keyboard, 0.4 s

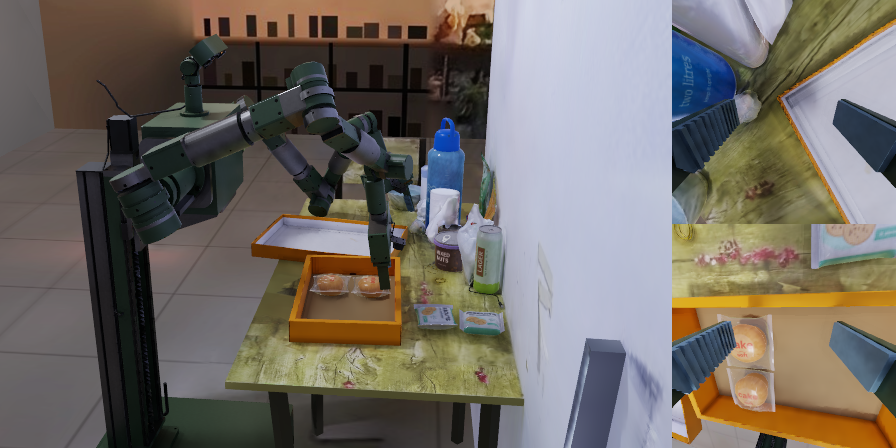R 116 742 1697, 13 98 16, -8 17 -98, 86. L 184 755 2158, 32 94 -7, -72 20 -66, 86. Camera 835, 0 34 94, 100 0 0

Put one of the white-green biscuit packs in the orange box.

R> d99 f5 s48 k5 e2 l5
